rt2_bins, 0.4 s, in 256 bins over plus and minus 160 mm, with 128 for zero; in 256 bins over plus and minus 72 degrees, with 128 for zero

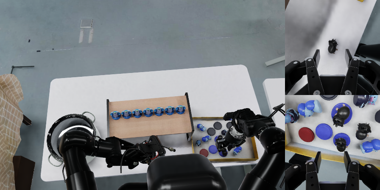R 302 -321 75, -23 12 -97, 14 -98 -16, 49. L 270 4 80, 19 -39 -90, -89 -46 2, 56. Camera 10 48 1278, 44 3 -90, 1 -100 -2

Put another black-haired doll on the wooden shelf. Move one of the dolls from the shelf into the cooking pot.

0 129 119 128 128 128 133 113 130 122 121 127 126 127 96
